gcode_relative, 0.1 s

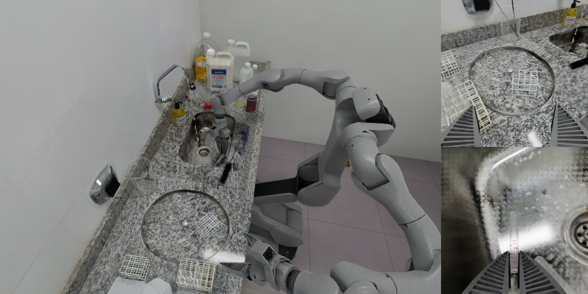R 531 -196 21, -16 36 -92, 92 -30 -27, 12. L 360 467 319, 67 -38 -64, -50 -87 0, 118. Camera 360 724 1153, 13 -64 -75, -98 -20 0

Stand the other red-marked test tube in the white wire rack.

T1 G91 G1 X0.0 Y0.0 Z0.0 A0.0 B0.0 C0.0 S6.9
T2 G91 G1 X0.0 Y0.0 Z0.0 A0.0 B0.0 C0.0 S120.0
